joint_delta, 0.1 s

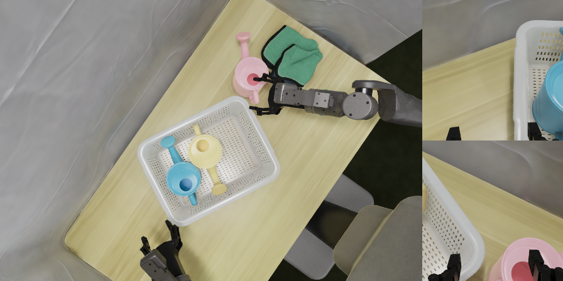R joints -8 36 -17 -125 23 48 -5, 443 -147 194, 78 29 -55, 46 -86 20, 66. L joints 13 25 -16 -120 -9 55 -34, 442 291 183, 75 -28 -61, -34 -94 1, 67. Camera 442 52 1042, 3 -4 -100, -81 -58 0

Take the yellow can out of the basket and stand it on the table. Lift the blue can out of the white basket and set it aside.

R528543426510447460535495 L517502512489503491496498
